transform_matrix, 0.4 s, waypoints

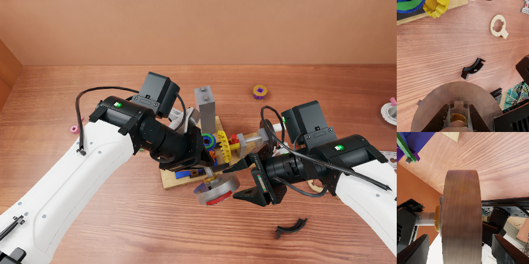R 239 -23 216, -4 80 -60, -76 -41 -50, 52. L 282 37 216, 0 -63 -78, 4 -78 63, 14. Camera 54 8 754, 49 8 -87, 5 -100 -6
right matrix: 0.644 -0.764 -0.045 0.239 -0.435 -0.413 0.800 -0.023 -0.630 -0.495 -0.598 0.216; gripper: 0.052
left matrix: 0.999 0.037 0.004 0.282 0.032 -0.779 -0.627 0.037 -0.020 0.626 -0.779 0.216; gripper: 0.014

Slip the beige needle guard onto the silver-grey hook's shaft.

right matrix: 0.662 -0.749 -0.036 0.236 -0.443 -0.429 0.788 -0.021 -0.605 -0.505 -0.615 0.220
left matrix: 0.999 0.042 0.003 0.282 0.035 -0.777 -0.628 0.037 -0.024 0.628 -0.778 0.215; gripper: 0.000
